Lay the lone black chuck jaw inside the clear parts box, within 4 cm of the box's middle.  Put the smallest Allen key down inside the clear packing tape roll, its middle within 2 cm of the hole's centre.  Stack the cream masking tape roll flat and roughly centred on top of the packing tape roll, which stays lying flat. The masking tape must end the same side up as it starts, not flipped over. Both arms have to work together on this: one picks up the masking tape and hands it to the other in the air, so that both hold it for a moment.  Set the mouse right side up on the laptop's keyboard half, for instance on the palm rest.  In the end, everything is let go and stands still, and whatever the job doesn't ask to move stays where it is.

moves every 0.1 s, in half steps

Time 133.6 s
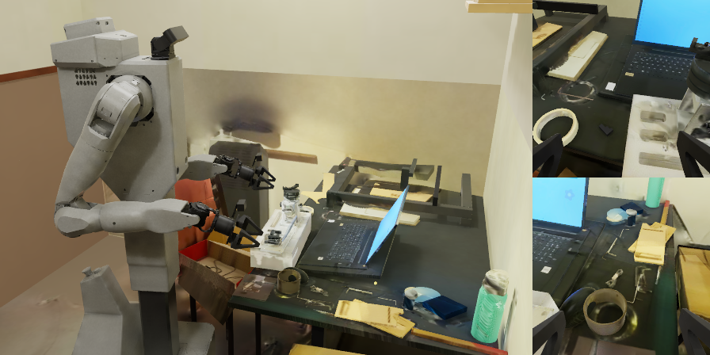C520 R496683611593534488488499401090e339674636 L511681736594534490489501401089e351674746

R502502502500498504460
R504506500503498508460 L500496502
R510512503506494517460
R519514506509492525460
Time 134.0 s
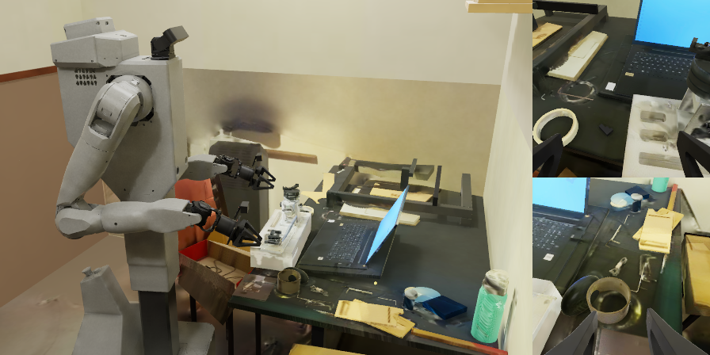C520 R497687612589544492491500400031e342675634 L511681736594534490489501401089e351674746

R525512505511490529468
R529514505511488531485
R526510501509490525500e559518451
R522508496506492519506e549512454
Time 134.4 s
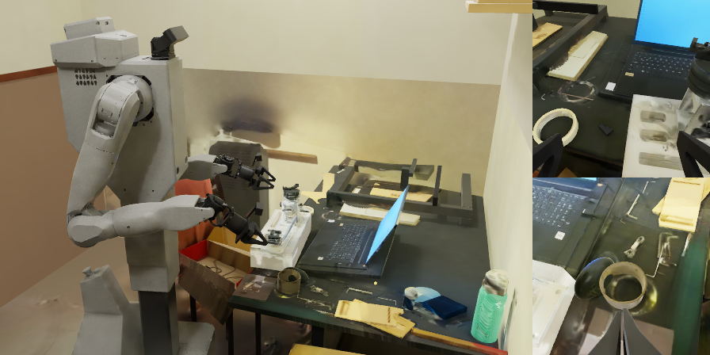C520 R502689614579561503499507400002e353679626 L511681736594534490489501401089e351674746

R514506497503494514505
R510508501503496512500
R506508503503496512500e512474354
R504512498502494514500e518464333
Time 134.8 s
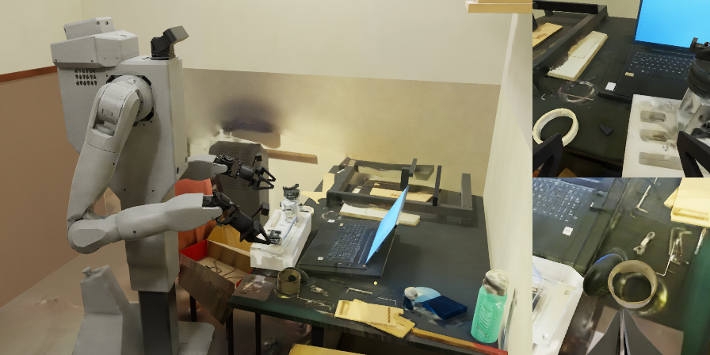C520 R503690617575565508501511401003e357679615 L511681736594534490489501401089e351674746

R505512489500496516500e528460336
R509510491502494518500e540458347
R510510497504492520500e549454356
R513512493502494520500e554452367
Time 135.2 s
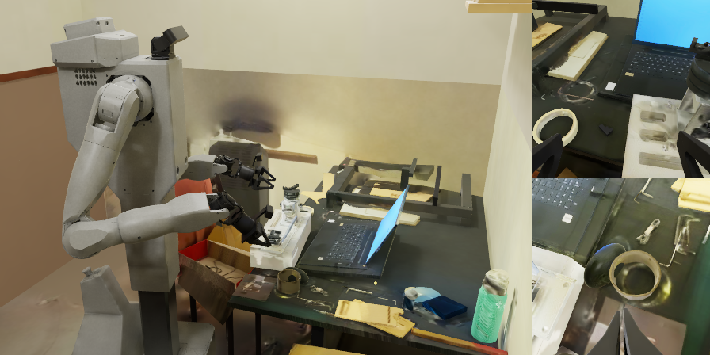C520 R504692617568573512503513401003e362672592 L511681736594534490489501401089e351674746

R515512490502494520500e563448372
R517510492504492522500e568446384
R519510492505492524500e575442391
R525508489505492524500e582440401
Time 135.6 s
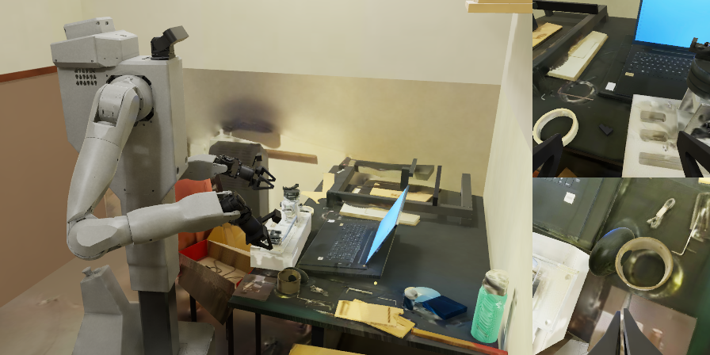C520 R505696619555581519507519402003e373664573 L511681736594534490489501401089e351674746

R527506489505490524500e586434406
R531504487505490524500e589432416
R531504489505492526500e595430427
R533506492507490527500e600426435
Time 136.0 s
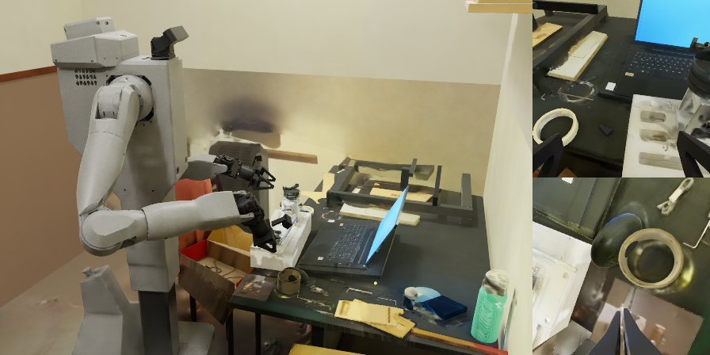C520 R507699619540588526510524403003e387653559 L511681736594534490489501401089e351674746

R534506494507490527500e604420438
R534508494509490529500e608414442
R532508495509490531500e613406446
R533506490510490533500e619394447
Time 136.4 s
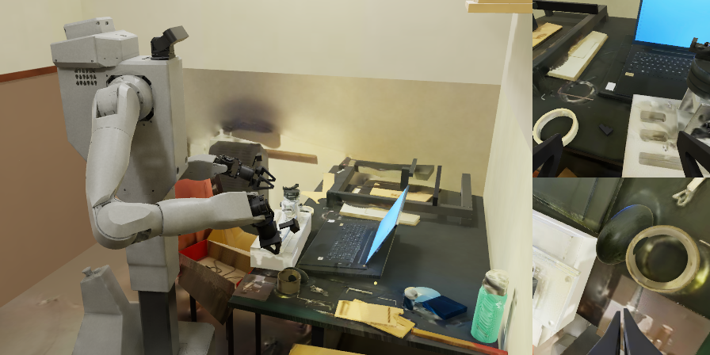C520 R509701621528591531511529405003e399645553 L511681736594534490489501401089e351674746

R535506490510490533500e623390450
R535508492510490535500e630382456
R536516494510492535500e635380463
R538520496510494537500e644376472
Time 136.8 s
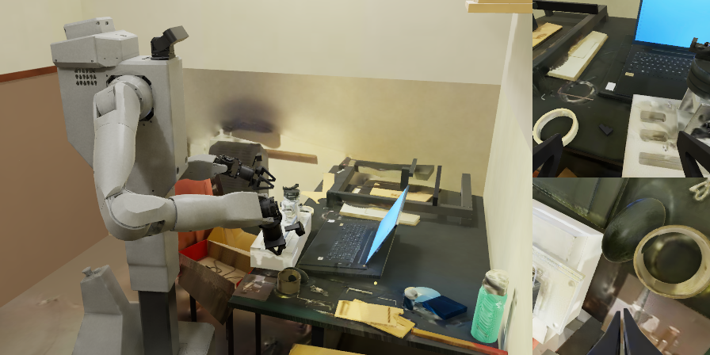C520 R511703623519592535513533406003e407638550 L511681736594534490489501401089e351674746

R538532502512496537500e641390485
R541540508512500537500e637406497
R540534502509502531500e623410499
R538532500507502525500e611420502
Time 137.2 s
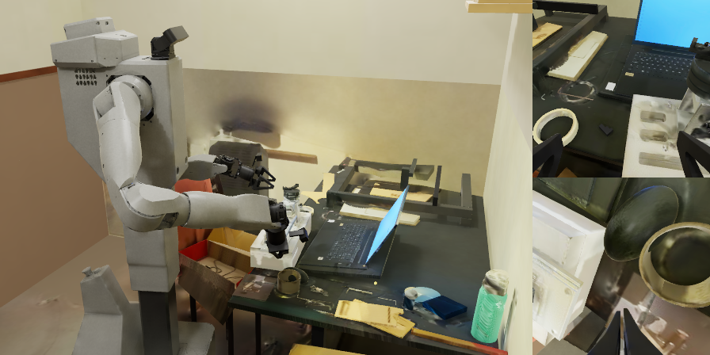C520 R511708625508592539511538408003e418631549 L511681736594534490489501401089e351674746

R538528500506504519500e597430504
R537524504506506515500e585440507
R535520506503506510500e571452508
R531518507500506504500e557462508
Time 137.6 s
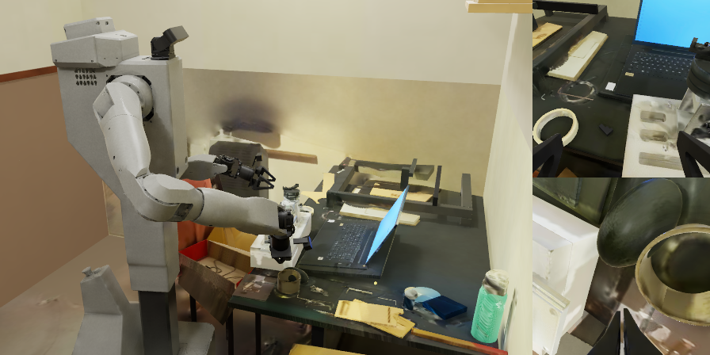C520 R512713626501591541507541409003e426625549 L511681736594534490489501401089e351674746

R529510511e541474510
R523496512
R520492516504502498500
R506506515
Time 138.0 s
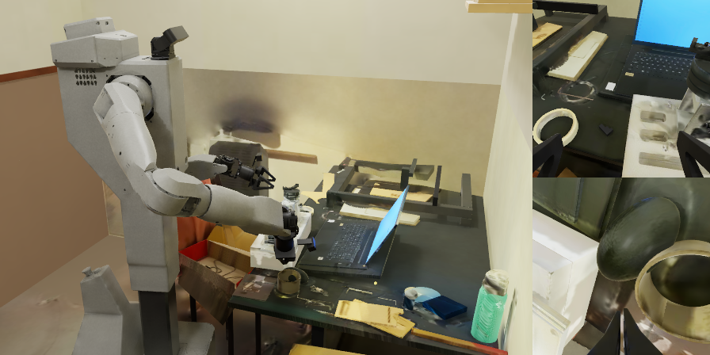C520 R516714626502591540505540409003e432622550 L511681736594534490489501401089e351674746

R505510513502504500500e515492504
R502510516e515492504
R502510514
R513496511
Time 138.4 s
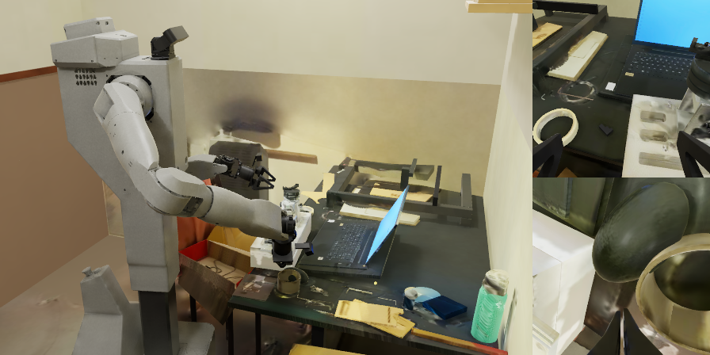C520 R514718628501591541503541409003e433622551 L511681736594534490489501401089e351674746

R511494509
R507496507
R507496507
R507496507
R507496507
R507496505
R505498506
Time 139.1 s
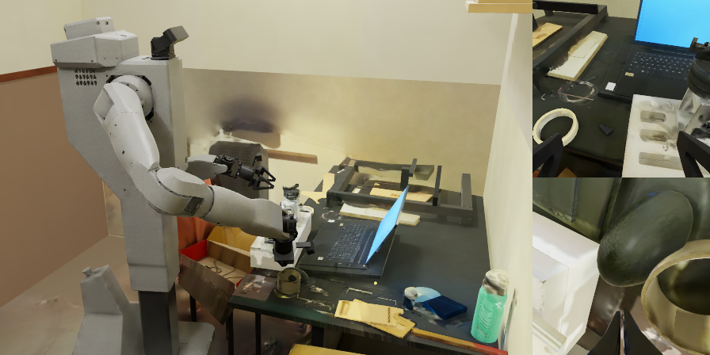C520 R515717629502591541503541409003e433622551 L511681736594534490489501401089e351674746

R502498504
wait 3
R500504504
R501508506498498498500
R501518512496494498500
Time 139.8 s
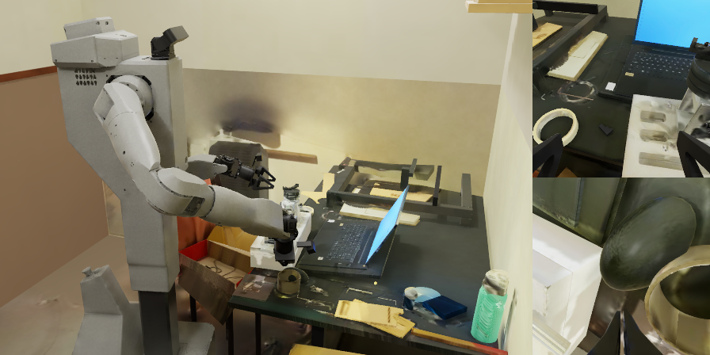C520 R516718630503591541504541409003e434622552 L511681736594534490489501401089e351674746

R500526516494492499500
R498528518494494501500
R496530521496494500500
R500530514496496500500
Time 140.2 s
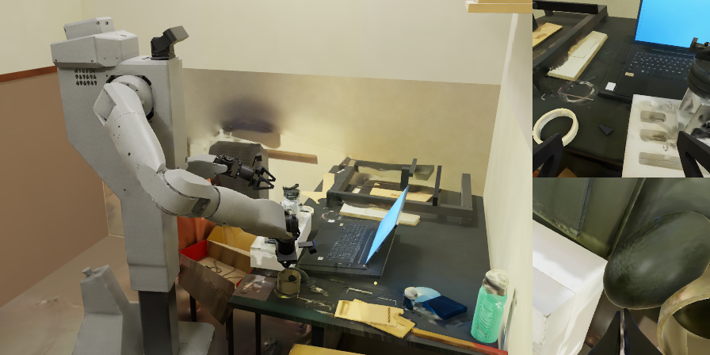C520 R518721633503593538509537408003e437624555 L511681736594534490489501401089e351674746

R499528508
R502520504490496499500
R506514495483494496500
R512506497480494498500
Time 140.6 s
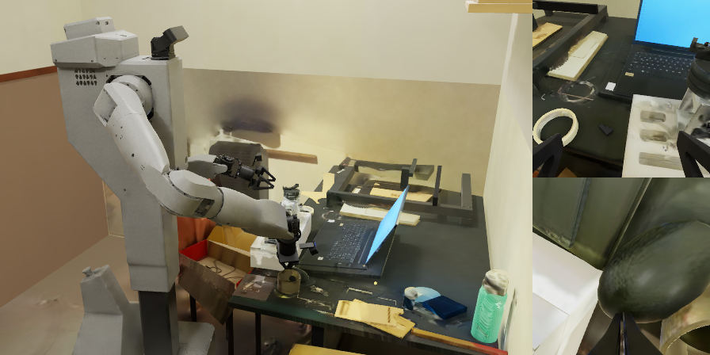C520 R519724634503595531511531405003e440626558 L511681736594534490489501401089e351674746

R511506493478496500500
R513506493478500504500
R515504492479502508500
R515502492483506510500
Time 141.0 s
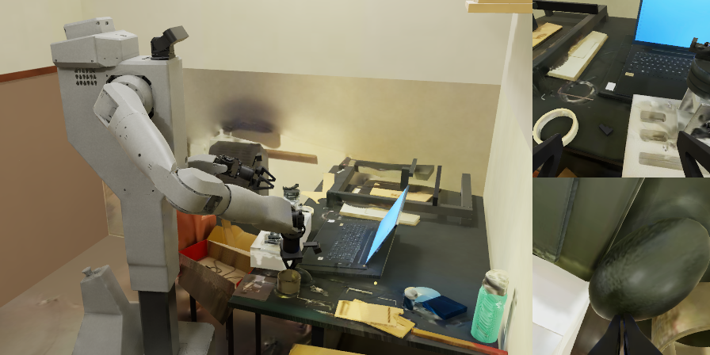C520 R522725632499599517509517402003e445626562 L511681736594534490489501401089e351674746

R513506493485508508500
R510504495490506505500
R508504497492506501500
R509506493490508499500
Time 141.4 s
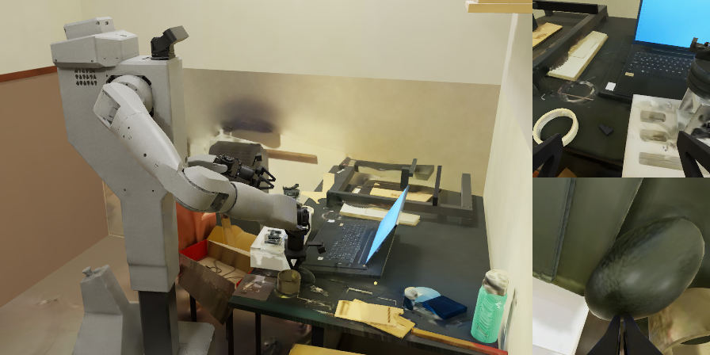C520 R525724632497599510504510401003e449626566 L511681736594534490489501401089e351674746

R507506491492508499500
R507506491492506499500
R505506491494504499500
R501506494
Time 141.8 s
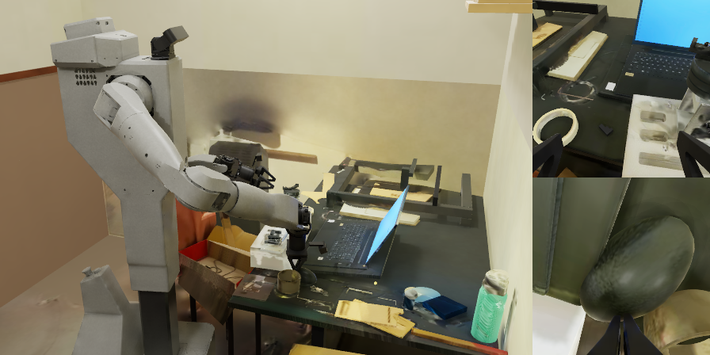C520 R527724631499600507500507400003e450626566 L511681736594534490489501401089e351674746

R499506494
R497506494
R495508494
R495506494
R497506494
R497504494
R497504494
R497504494
R498504496
R498504496
R500504496
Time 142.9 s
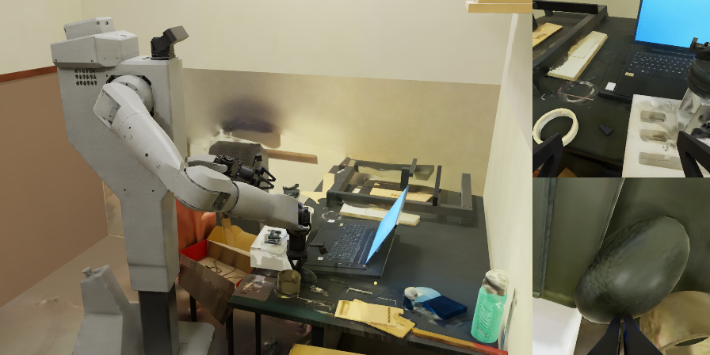C520 R527725630499600505500505400003e450626566 L511681736594534490489501401089e351674746

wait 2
R500498504
R500498504
R500498502
hold
R498496504504496498500
R498494504505492493500
